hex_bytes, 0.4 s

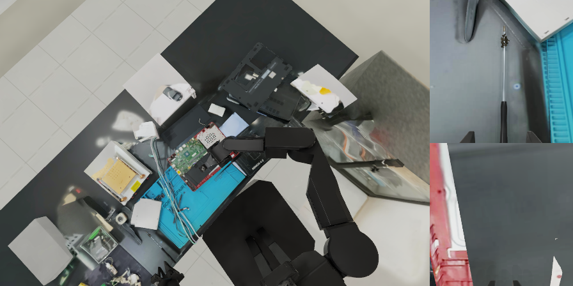R 19 1128 80, -1 100 0, -65 0 76, 9. L -215 1072 -385, -50 71 50, 70 0 71, 29. Camera 1194, 0 99 12, 100 0 0

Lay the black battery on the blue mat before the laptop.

7DE8AC84780780C7732A4800800800800800800B21
